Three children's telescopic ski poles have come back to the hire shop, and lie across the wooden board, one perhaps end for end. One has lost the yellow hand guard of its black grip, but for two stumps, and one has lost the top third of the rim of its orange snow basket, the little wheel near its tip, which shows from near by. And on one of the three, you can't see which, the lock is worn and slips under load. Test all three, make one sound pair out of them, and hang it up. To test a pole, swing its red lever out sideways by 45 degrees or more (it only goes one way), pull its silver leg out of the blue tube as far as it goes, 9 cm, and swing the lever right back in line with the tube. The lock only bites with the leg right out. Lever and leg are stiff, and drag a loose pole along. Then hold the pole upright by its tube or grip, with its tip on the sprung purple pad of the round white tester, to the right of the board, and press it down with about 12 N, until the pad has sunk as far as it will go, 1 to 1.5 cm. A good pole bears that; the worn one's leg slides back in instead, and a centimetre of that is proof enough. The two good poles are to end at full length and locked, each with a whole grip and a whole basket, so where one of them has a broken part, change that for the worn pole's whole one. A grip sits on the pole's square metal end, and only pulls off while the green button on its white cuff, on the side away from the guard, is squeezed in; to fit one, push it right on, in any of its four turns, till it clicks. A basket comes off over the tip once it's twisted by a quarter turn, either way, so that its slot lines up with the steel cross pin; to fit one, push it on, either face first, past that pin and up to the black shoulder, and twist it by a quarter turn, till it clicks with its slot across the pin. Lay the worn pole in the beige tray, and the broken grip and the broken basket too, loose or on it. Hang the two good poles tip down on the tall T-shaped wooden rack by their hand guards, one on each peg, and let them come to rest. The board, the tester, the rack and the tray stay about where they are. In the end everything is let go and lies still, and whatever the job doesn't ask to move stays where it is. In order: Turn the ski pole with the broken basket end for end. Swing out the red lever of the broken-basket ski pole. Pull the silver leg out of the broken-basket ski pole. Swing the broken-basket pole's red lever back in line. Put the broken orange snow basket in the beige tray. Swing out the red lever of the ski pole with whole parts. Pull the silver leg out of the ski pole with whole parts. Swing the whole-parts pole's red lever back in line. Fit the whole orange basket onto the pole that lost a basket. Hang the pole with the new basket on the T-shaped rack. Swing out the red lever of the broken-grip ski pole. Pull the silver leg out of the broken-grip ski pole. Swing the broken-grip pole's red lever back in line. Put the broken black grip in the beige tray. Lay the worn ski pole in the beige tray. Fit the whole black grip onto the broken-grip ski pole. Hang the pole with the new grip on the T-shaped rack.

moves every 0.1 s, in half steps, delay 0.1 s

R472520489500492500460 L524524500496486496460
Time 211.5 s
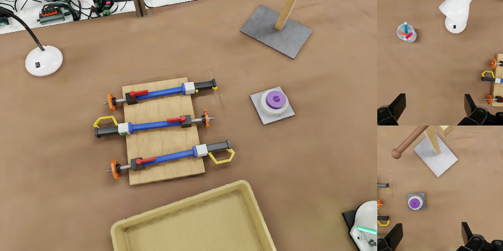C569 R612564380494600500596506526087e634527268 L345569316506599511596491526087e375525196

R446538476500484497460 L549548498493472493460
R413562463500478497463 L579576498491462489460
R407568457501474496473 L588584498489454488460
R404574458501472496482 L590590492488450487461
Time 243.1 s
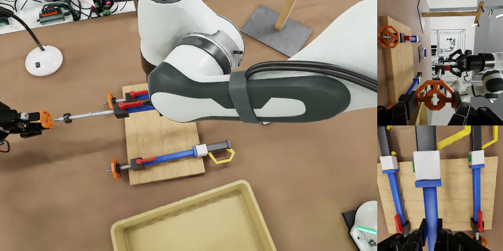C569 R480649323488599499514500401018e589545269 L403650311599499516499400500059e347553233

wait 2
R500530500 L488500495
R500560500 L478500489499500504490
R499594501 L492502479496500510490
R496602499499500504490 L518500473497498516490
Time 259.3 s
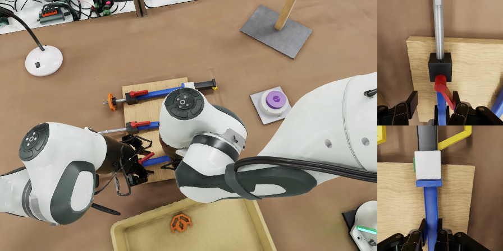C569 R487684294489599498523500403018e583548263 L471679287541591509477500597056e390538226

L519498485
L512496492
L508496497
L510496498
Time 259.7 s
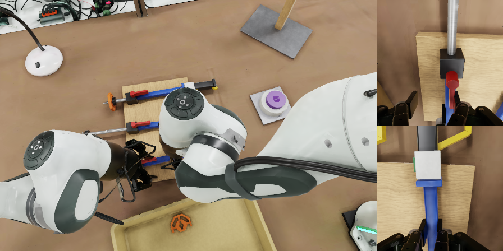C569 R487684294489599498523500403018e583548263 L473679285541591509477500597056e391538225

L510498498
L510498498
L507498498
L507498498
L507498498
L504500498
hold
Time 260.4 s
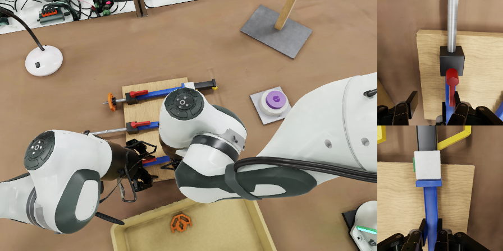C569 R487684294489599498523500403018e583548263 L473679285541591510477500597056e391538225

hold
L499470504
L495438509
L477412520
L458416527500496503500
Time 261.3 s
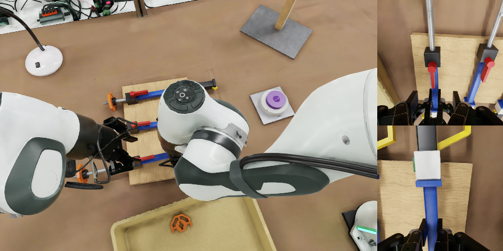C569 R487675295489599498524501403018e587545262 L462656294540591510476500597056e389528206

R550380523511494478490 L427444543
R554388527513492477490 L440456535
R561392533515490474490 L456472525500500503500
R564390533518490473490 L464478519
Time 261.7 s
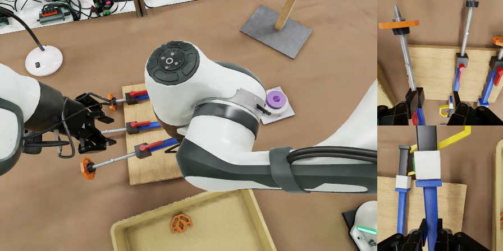C569 R496651301503600506530505405018e597536258 L449645302538592508477501597056e388526199

R573398538521490468490 L481488510
R579404541522488466490 L486496506
R583412545522488463490 L490502502
R586412547525486463490 L492500503
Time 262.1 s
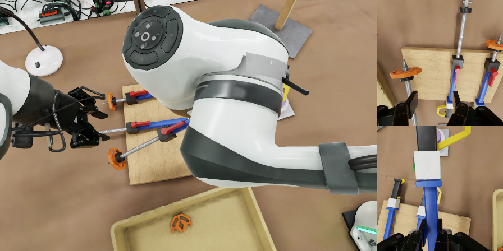C569 R512630310525594522540511409018e604532255 L447643303537592508477501597056e388526199

R589414550525486460490 L492500503
R591416548526486462490 L492500503
R592418550525486460490 L492500503
R594420551526484459490 L494500500
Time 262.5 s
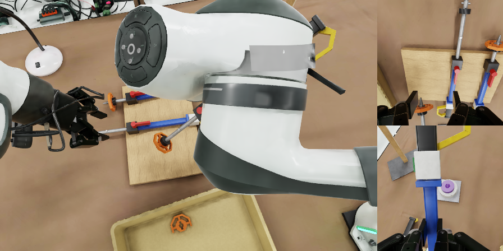C569 R530613321546578542552514416018e608530253 L446643303537593508477501597056e388526199

R598426552526484459490
R600430554529484459490
R600442554527484457490
R598452552527484457490
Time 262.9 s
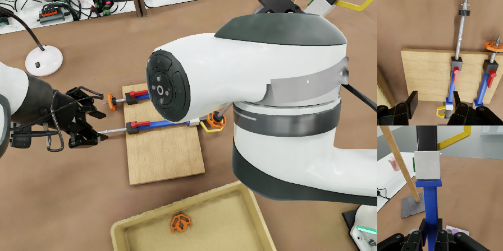C569 R550598333560551561566511425018e615528251 L445643303537593509477500597056e388526198

R589476550526484462490
R586492547523486465490
R567506536518488471490
R551510530514490478490
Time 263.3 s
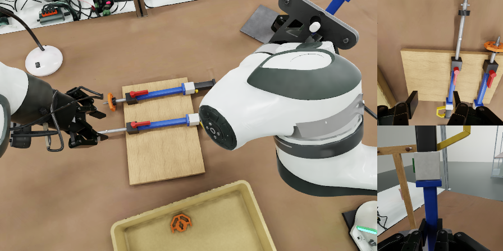C569 R568594343564522574575504434018e621526250 L445643303537593509477500597056e388526198

R528522517508494488490
R519534509505498494490
R506544502
R503544500
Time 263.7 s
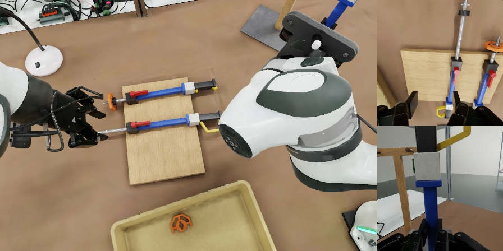C569 R574600346562513577578501437018e621526251 L445643303537593509477500597056e388526198

R503532500
R504522498
R501522499
R501528499
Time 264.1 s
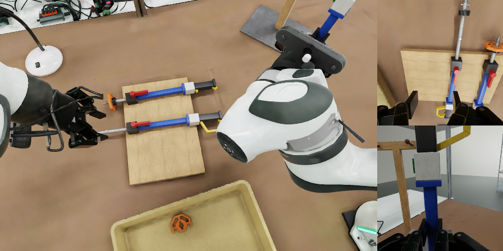C569 R574607346562512577578501437018e617527252 L445643303537593509477500597056e388526198

R503530500
R503528500
R501518499
R501508499
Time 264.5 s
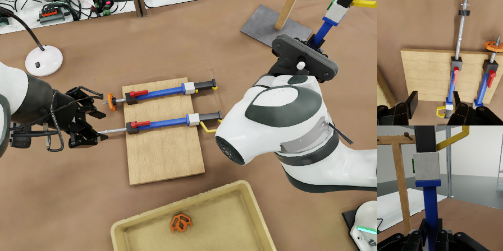C569 R574612346562512577578501437018e614528253 L445643303537593509477500597056e388526198

hold
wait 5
R501506499
R501512499
R500516500
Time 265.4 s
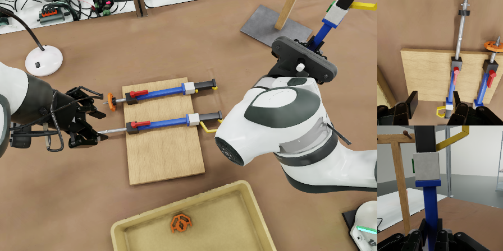C569 R574613346563512577578501437018e613528253 L445643303537593509477500597056e388526198

R499518501
R499518501
R499518501
R499512501
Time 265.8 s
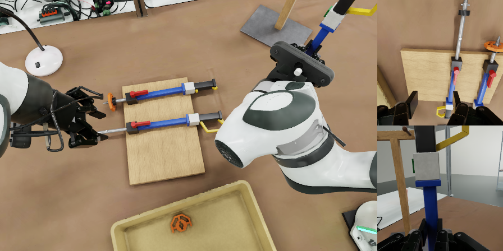C569 R574616346562512577578501437018e612529254 L445643303537593509477500597056e388526198

R499512501
R499512501
R499518501
R499518501
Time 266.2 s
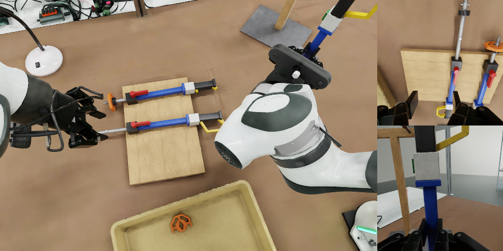C569 R574618346562512577578501437018e610529254 L445643303537593509477500597056e388526198

R499516501
R499516501
R499512501
R499512501
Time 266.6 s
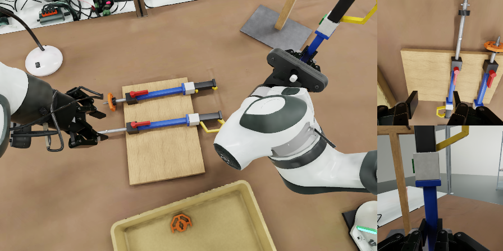C569 R574621346562512577578501437018e608530255 L445643303537593509477500597056e388526198

R499514501
R499518501
R499520501
R499516501
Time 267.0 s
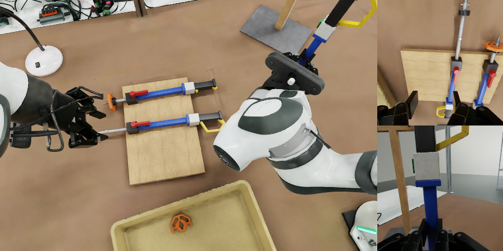C569 R574623346562512577578501437018e607531255 L445643303537593509477500597056e388526198

R500516503
R499510501
R499512501
R499514501
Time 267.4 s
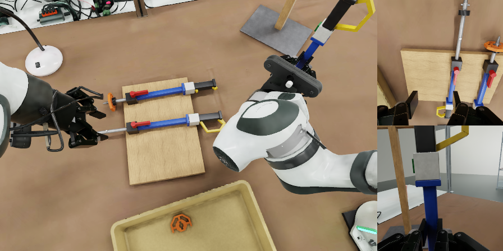C569 R574626346562512577578501437018e605532256 L445643303537593509477500597056e388526198

R499518501
R499518501
R499512501
R499510501
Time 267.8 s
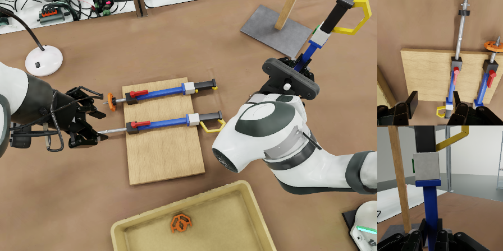C569 R574628346562512577578501437018e604532256 L445643303537593509477500597056e388526198

R500508503
R499508501
R499508501
R499508501
R499508501
R499508501
R499508501
R499476501 L490504502503500487524
R499444501 L478506504506500476524
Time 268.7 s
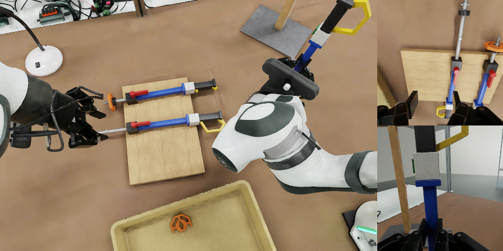C569 R574628346563512577577501437018e604532256 L445643304538592509477500597057e388526198

R489424498496500504490 L459512504510500461521
R483426495495502506490 L458510503511500454511
R467448489491506510490 L459508504514500448500
R454464489488508516490 L455508505513500450500
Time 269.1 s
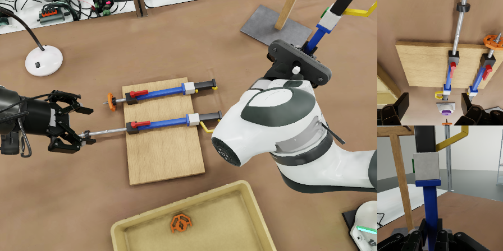C569 R571616345562517576577504436018e612529254 L438645304562577515476501597080e384526200

R428482482482512527490 L458510508513500450500
R412490478476514533490 L456510507513502450500
R397512475472516537490 L456510507513500450500
R394528475471516539490 L454510507513500450500
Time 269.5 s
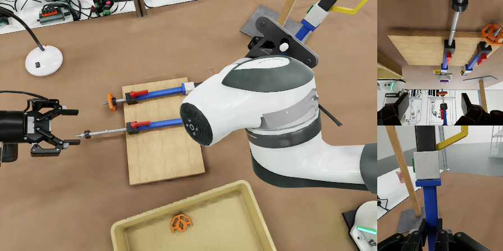C569 R555613341562542567569511429018e610529254 L428647306586547520477501597080e373530209

R394544475471516539490 L456510507511500454500
R394546475473516540490 L461508505512502457500
R394550475473516540490 L469506505509502465500
R394554475473516540490 L473506503507502471500
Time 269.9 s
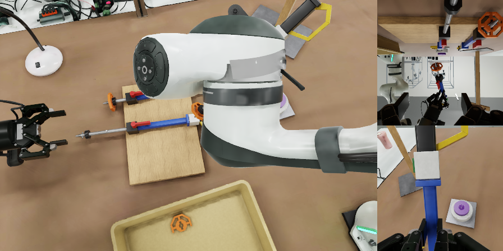C569 R532623335551572548556515419018e602534258 L419649307596515524476500597080e356540222

R394556475473516540490 L482504502504502480500
R392556474473514540490 L487502502503502484500
R391558472471514541490 L494500500502502494500
R392558474471514541490
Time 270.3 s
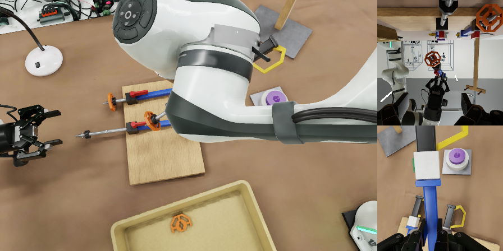C569 R510635329529592526541513410018e595539264 L415650307597500524476500597080e347548228

R397552475474514541490
R398546473475514540490
R414532477478512534490 L503502497
R427524483480508528490
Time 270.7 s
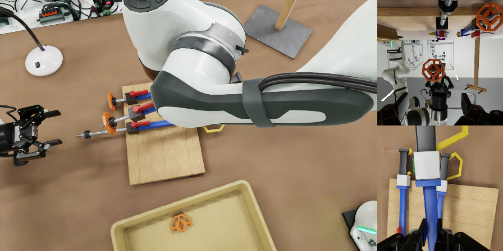C569 R488646324502600506527505404018e591544269 L415650307597500523477500597080e347548228

R451514489487504518490
R464510489491502513490
R481502494496500507490
R493500499
